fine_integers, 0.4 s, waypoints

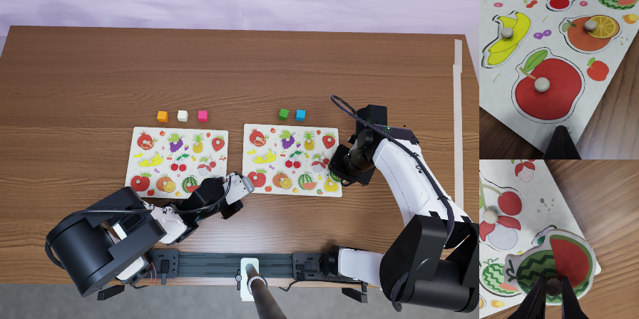R 243 -281 68, -1 1 -100, -50 -86 0, 11. L 204 -21 18, 42 -70 -58, -86 -51 0, 0. Camera 60 0 795, 29 -1 -96, 1 -100 1
24290,-28145,6791,-30297,8163,190,1084,20367,-2121,1817,21290,-12189,10984,0

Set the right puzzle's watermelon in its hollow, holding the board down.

23433,-20912,5715,-24317,19630,56,364,19679,-1008,96,22007,-12440,10184,0
